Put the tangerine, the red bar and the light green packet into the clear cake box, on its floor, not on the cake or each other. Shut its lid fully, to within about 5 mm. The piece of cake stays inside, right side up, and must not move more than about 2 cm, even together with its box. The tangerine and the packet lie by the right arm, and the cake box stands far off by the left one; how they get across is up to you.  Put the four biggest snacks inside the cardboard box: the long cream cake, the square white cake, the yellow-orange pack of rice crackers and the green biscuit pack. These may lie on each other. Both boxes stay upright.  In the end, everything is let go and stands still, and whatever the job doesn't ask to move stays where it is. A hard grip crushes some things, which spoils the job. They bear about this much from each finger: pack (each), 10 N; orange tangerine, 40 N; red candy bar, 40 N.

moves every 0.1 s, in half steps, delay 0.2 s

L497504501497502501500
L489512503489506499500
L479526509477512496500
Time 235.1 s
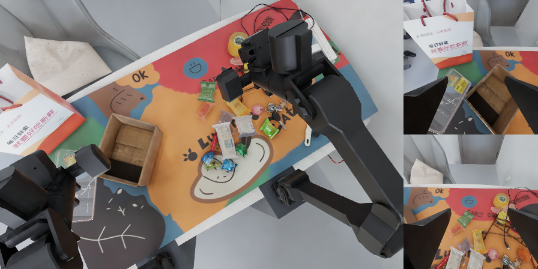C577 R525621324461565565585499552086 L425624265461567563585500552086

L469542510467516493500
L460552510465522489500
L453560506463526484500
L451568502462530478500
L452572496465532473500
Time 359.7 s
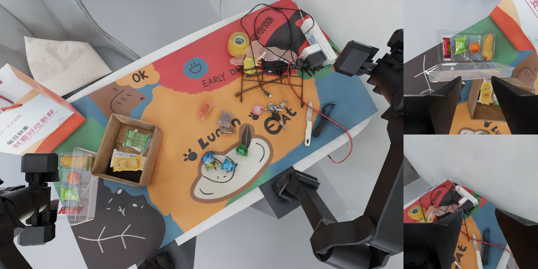C577 R602614321529561573593500463049 L413640247483597516500484599045

L570574503474500469500
L585586500467500465500
L549546498481500480500
L510508499
hold
hold
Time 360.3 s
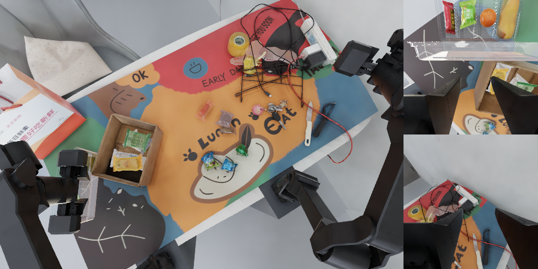C577 R602614321529561573593500463049 L425652247500600499499501600045

hold
L497508501
L495518502
L496516500
L497514498
L496516500
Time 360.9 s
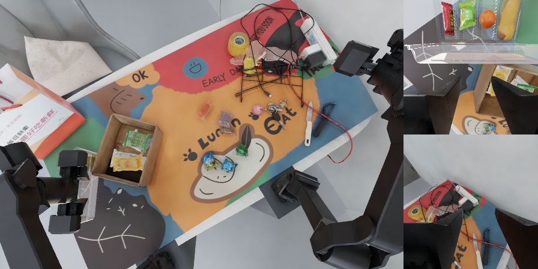C577 R602614321529561573593500463049 L424654247500600500499500600045

L496518500
L498512499
L497510498
L493510501
L493510501
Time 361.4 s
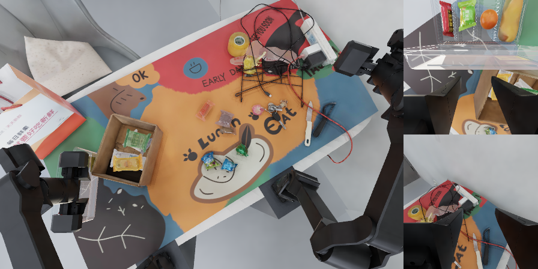C577 R602614321529561573593500463049 L423657247500600500499500600045

L496508500
L494506499
L491504500
L491502500
L491502500
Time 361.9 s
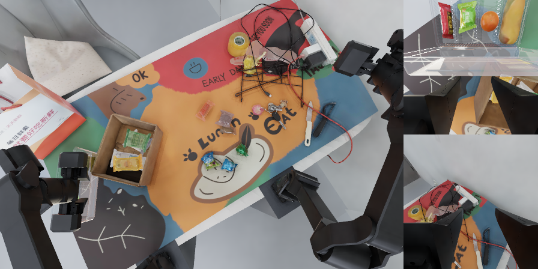C577 R602614321529561573593500463049 L421659247500600500499500600045

L493502501
L493500501
L491500500
L491498500
L491498500
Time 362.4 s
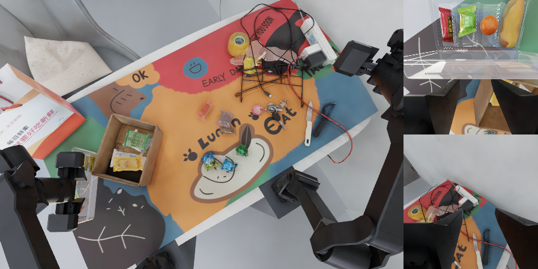C577 R602614321529561573593500463049 L419659247500600500499500600045

L491500500
L491500500
hold
hold
hold
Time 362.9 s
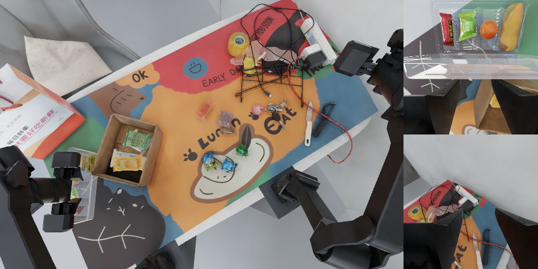C577 R602614321529561573593500463049 L417659247500600500499500600045

hold
L491500500
L479498500
L472498500
L472498500
L472500500
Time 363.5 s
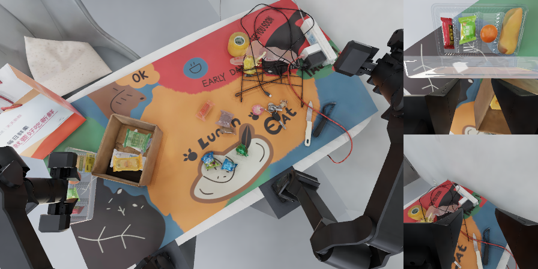C577 R602614321529561573593500463049 L414659247500600500499500600045

L472502500
L472504500
L472506500
L473506499
L472506500499500502500
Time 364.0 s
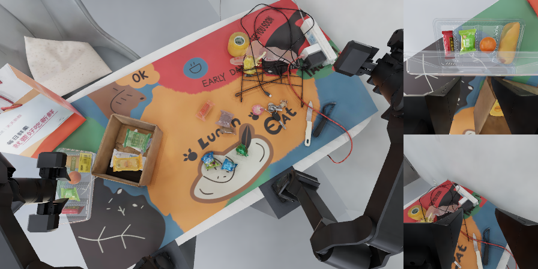C577 R602614321529561573593500463049 L407659247500600500499500600045

L475510500
L475512500
L475512500
L474512501
L476514502
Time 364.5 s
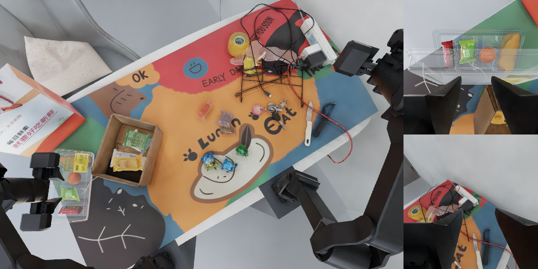C577 R602614321529561573593500463049 L401662247501600499499501600045

L477516501
L479518500
L479518500
L482520499
L482520499
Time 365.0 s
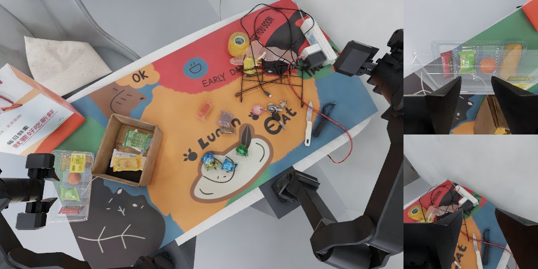C577 R602614321529561573593500463049 L396666247501600499499501600045

L484522500
L485524503
L487524502
L489524499
L494516499
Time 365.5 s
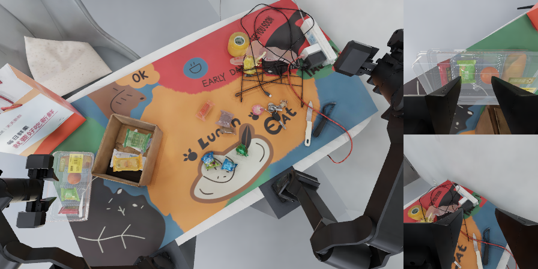C577 R602614321529561573593500463049 L392672247501600500499500600045

L496514500
L495516502
L495518502
L497510501
hold
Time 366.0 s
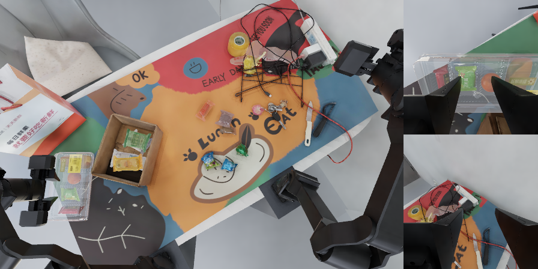C577 R602614321529561573593500463049 L390676247501600500499500600045

hold
hold
L500492500
L501480498
L500474500
L500474500
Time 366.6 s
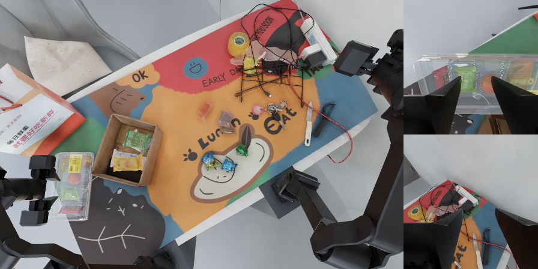C577 R602614321529561573593500463049 L390675247501600499499501600045

L501474498
L500472500
L500484500
L500494500
hold
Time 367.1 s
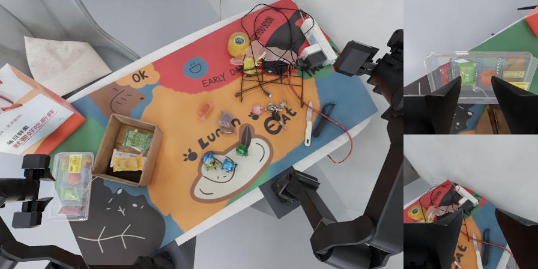C577 R602614321529561573593500463049 L390669247501600499499501600045

hold
L496466503503500506500
L494398503509500512500
L500344500513500519500
L508364493512500516500
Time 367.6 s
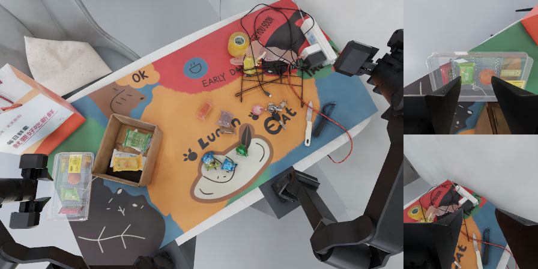C577 R602614321529561573593500463049 L389662248497600502499498600045

L508436493505500507500
L501488498
hold
hold
hold
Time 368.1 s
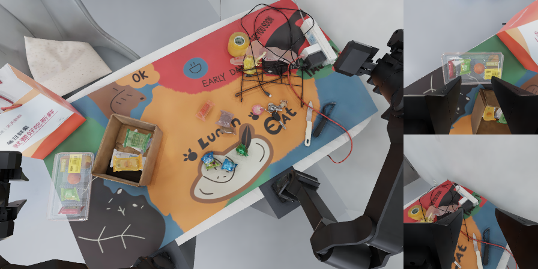C577 R602614321529561573593500463049 L390644247490599507499493600045

hold
hold
hold
hold
hold
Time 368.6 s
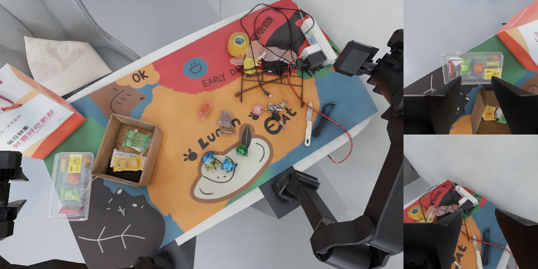C577 R602614321529561573593500463049 L390644247490599507499493600045

hold
hold
hold
hold
hold
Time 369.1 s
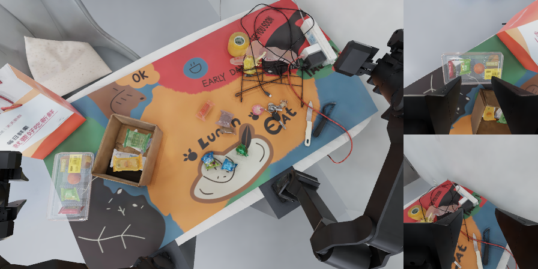C577 R602614321529561573593500463049 L390644247490599507499493600045

hold
hold
hold
hold
hold
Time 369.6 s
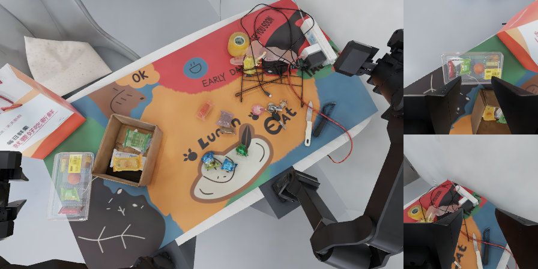C577 R602614321529561573593500463049 L390644247490599507499493600045

done
